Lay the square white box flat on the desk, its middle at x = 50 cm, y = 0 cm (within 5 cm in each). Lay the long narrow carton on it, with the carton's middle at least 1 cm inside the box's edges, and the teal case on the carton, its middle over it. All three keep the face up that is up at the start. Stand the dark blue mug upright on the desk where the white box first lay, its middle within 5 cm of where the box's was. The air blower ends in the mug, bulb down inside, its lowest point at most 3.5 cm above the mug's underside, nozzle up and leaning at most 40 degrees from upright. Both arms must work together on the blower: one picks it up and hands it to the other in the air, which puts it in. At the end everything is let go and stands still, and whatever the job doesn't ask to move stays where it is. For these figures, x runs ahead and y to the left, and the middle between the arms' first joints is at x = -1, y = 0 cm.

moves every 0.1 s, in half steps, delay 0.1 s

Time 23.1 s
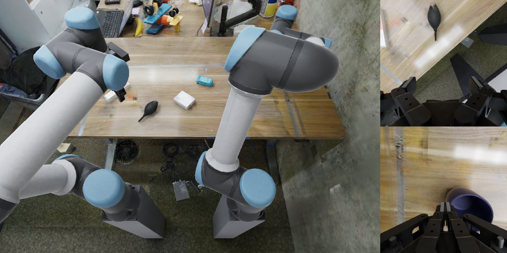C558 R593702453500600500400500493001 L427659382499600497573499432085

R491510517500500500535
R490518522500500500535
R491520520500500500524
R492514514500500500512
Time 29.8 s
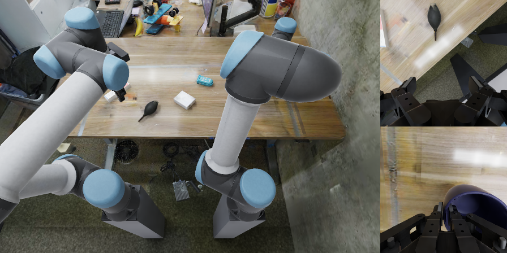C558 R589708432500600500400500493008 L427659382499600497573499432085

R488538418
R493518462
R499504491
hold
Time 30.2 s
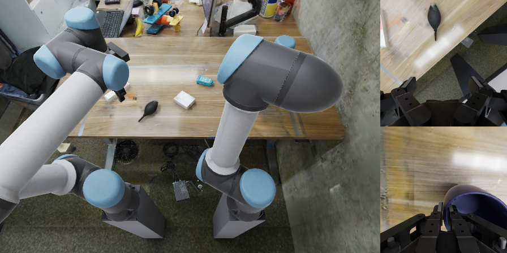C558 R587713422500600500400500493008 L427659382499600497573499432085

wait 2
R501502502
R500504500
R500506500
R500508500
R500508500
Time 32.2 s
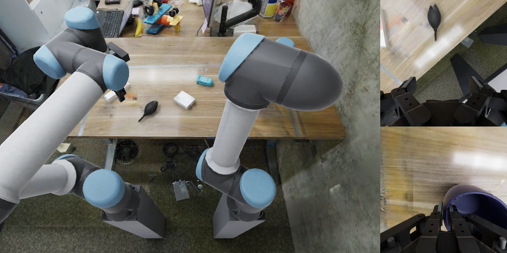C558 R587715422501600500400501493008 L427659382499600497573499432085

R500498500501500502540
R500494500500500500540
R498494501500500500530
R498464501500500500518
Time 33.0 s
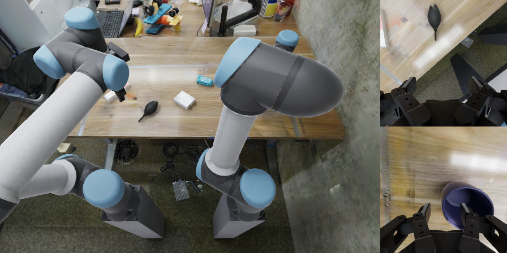C558 R582703421493600499401493492048 L427659382499600497573499432085

R394426499497500534500
R391428498498500536500
R391428498498500536500
R391426498498500536500
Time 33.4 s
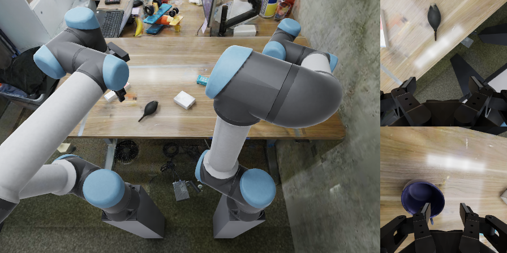C558 R561689421468595497406468493048 L427659382499600497573499432085

R391428498498498536500
R391428498498500536500
R392428495498500536500
R390426496498500536500
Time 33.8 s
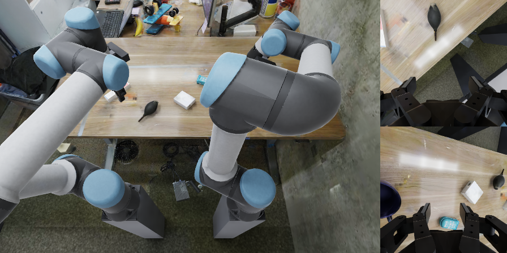C558 R544679420449586496414449494048 L427659382499600497573499432085

R392426495498498536500
R390428496500498535500
R392428495498500536500
R409438497499500529500
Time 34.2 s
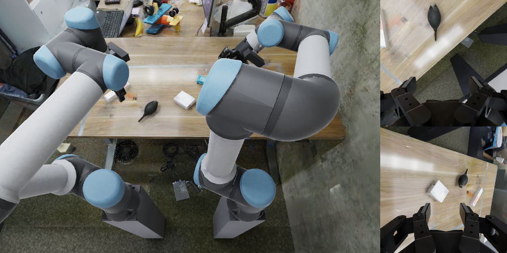C558 R524666419431572495428431495048 L427659382499600497573499432085

R426448498498500524500
R460470499500498512500
R478484499501500506500
R495496499
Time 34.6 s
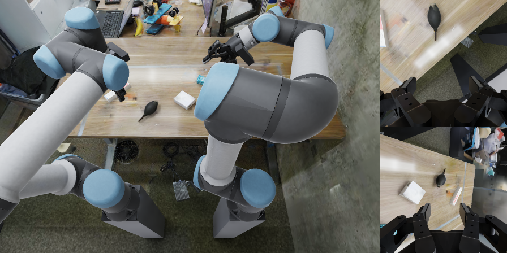C558 R516660419424564494436423496048 L427659382499600497573499432085

R495496499
R497496499
R497496499
R497496499
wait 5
L504506507
L515526528
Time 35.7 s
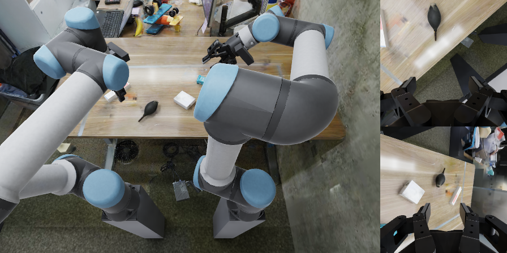C558 R515660419423564494436423495048 L427659382499600498573499432085

L532556557
L547588581500498500500
L556612592
L557632594502498499500
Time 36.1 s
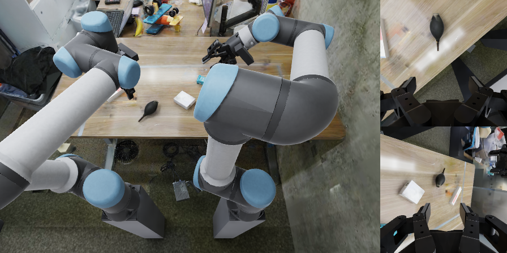C558 R515659419423564494436423495048 L434672395499600498574499432085

L555644586
L549650573
L542644558500498500500
L535628542
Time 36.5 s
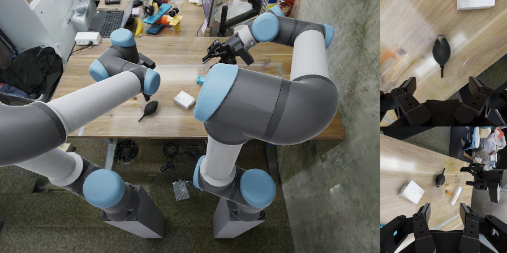C558 R515659419423564494436423495048 L443698410500600500574500433085

L525602527
L514566512
L505532504
L502510499
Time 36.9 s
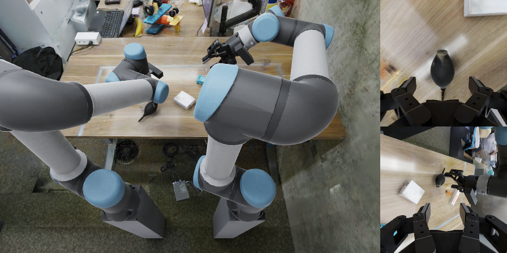C558 R515659419423564494436423495048 L446711414500600500574500433085

L501504497
L501504497
L499504498
L499504498
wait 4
L499514498500500500493
L499524498500498500493
L498530497500498500494
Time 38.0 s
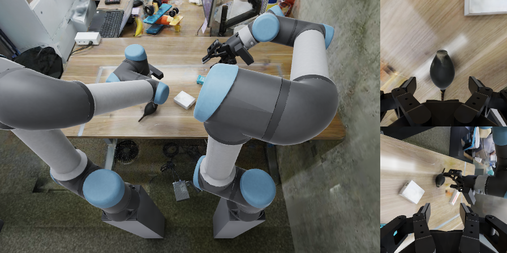C558 R515659419423564494436423495048 L446713413500600500575500433078

L497528499
L497526499
L497522499
L497516499
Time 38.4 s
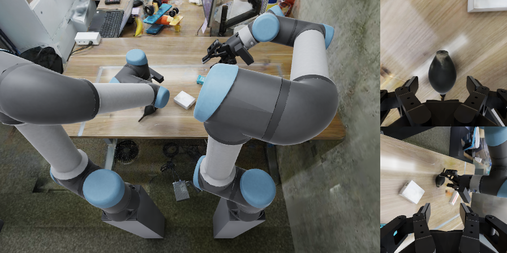C558 R515659419423564494436423495048 L446718413500600500575500434078

L497516499
L498516501
L500516500
L500514500
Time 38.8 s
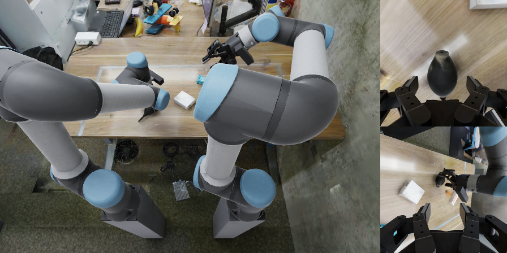C558 R515659419423564494436423495048 L446721413500600500575500434078

L499512498
L498512501
L498510501
L500510500
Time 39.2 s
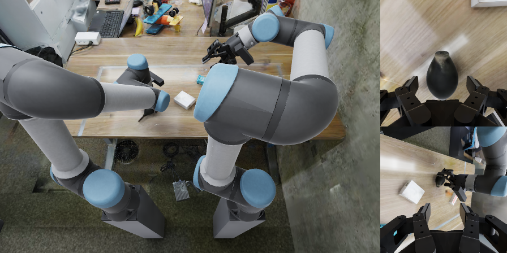C558 R515659419423564494436423495048 L446723413500600499575500434078

L500508500
L500508500
L500506500
L500506500
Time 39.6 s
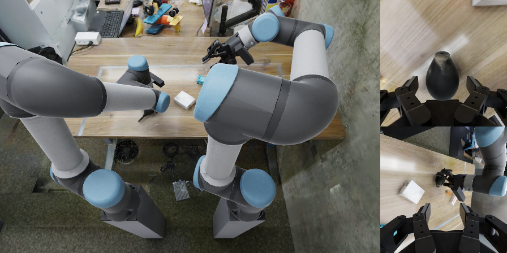C558 R515659419423564494436423495048 L446724413500600500575500434078

L500506500
L500506500
L500506500
L500506500
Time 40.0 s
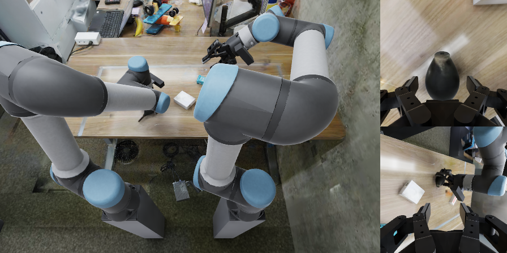C558 R515659419423564494436423495048 L446725413500600500575500434078

L500506500
L500506500
L500506500
L500506500
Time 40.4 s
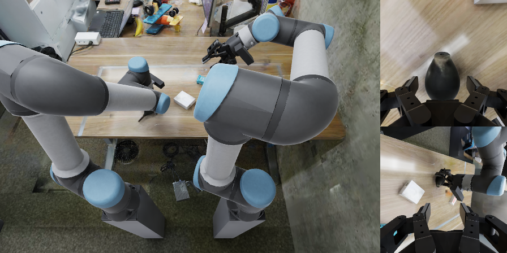C558 R515659419423564494436423495048 L446726413500600500575500434078

L500506500
hold
hold
hold
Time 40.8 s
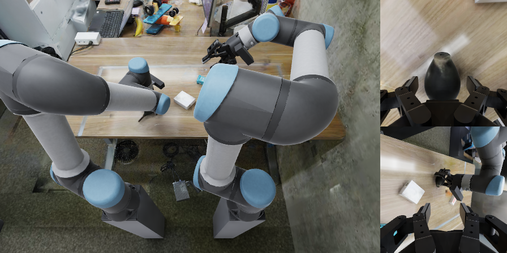C558 R515659419423564494436423495048 L446727413500600500575500434078

hold
L500500500500498500460
L500500500500498500460
L500500500500500500460
L500500500500500500463
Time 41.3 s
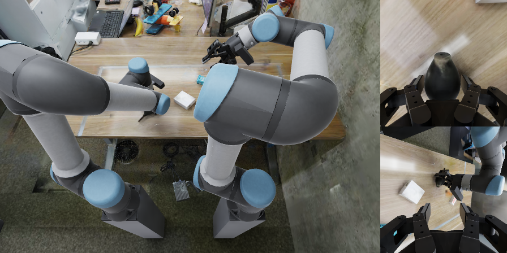C558 R515659419423564494436423495048 L446727413500600500575500434045

L500500500500500500479
L500500500500500500483
L500500500500500500483
L500500500500500500483
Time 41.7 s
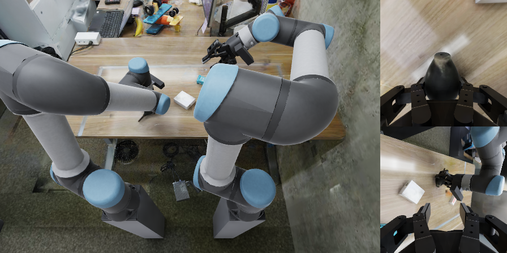C558 R515659419423564494436423495048 L446727413500600500575500434041

hold
hold
hold
hold
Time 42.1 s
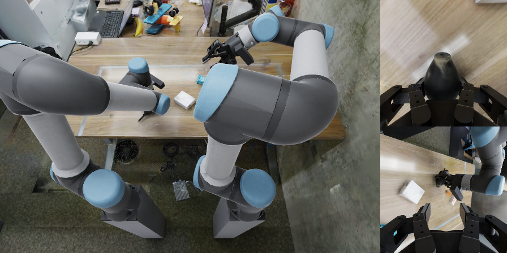C558 R515659419423564494436423495048 L446727413500600500575500434041

L500484500
L500468500
L511430503502484499490
L525404506502468499490
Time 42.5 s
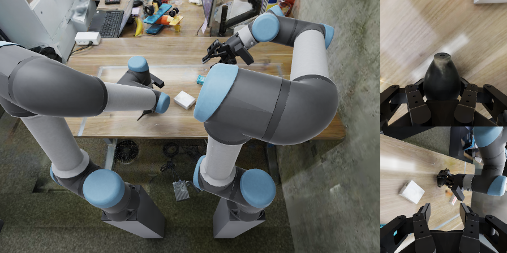C558 R515659419423564494436423495048 L446722412500600499577500436039

L523424507502434499490
L513462506502412499490
L504492502503396501490
L502492503503396501490
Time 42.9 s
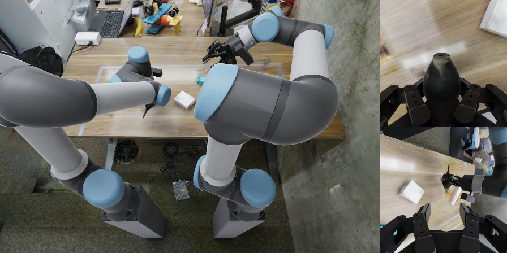C558 R515659419423564494436423495048 L449714413500600499598500481038

L502492503502396499490
L502492503502396499490
L502492503502394499490
L502492503502394499490
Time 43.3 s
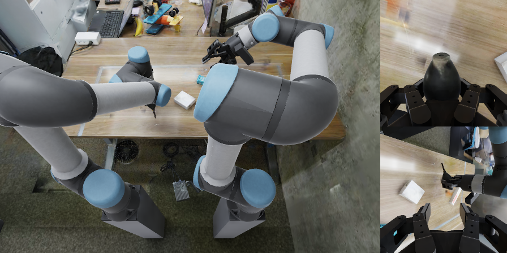C558 R515659419423564494436423495048 L449714413499600499589501546038

L502492503502396499490
L502492503502396499490
L521478504498428489490
L541466506495460477490
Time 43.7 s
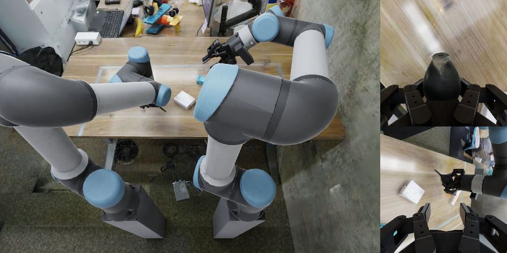C558 R515659419423564494436423495048 L449714413501600499545501589038

L561452508495482465490
L566448509494480464490
L572442510495478461490
L570442511495478461490
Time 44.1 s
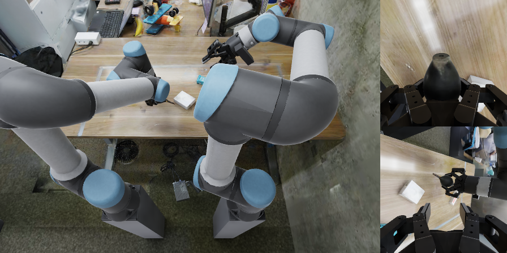C558 R515659419423564494436423495048 L461706413523597495534497594038

L570442511495478461490
L570442511495478461490
L569442510495478461490
L567444511493478462490
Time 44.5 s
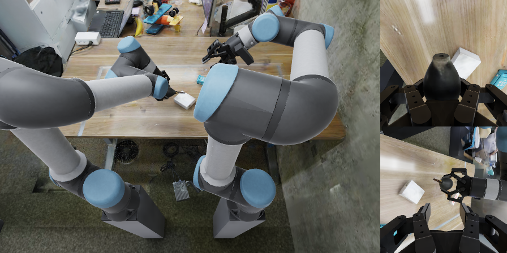C558 R515659419423564494436423495048 L474697415547588497519494598038

L566446509493478462490
L566450509492478463490
L568450508492478460490
L568452508491478461490
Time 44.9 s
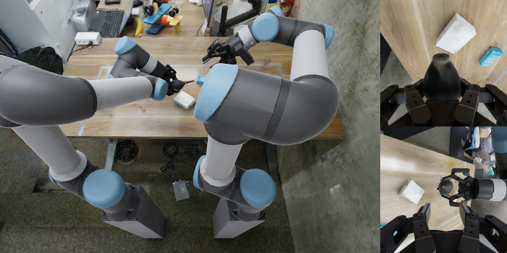C558 R515659419423564494436423495048 L486688416567574501504496600038

L561456505493480465490
L556460504494482471490
L533476501497490483490
L514490501498496492490
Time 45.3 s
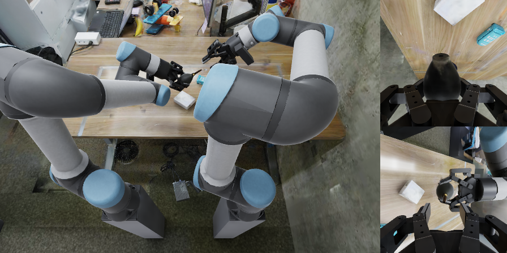C558 R515659419423564494436423495048 L497680417580560507492500600039

hold
hold
hold
hold
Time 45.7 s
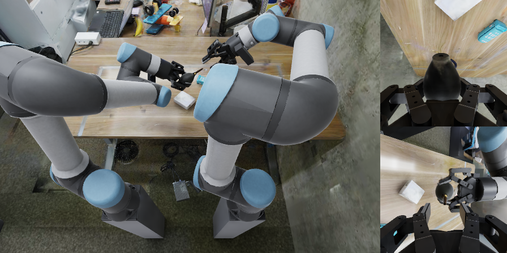C558 R515659419423564494436423495048 L497680417580560506492500600039

L515486502
L528476504
L540464504
L543460505
L542458503
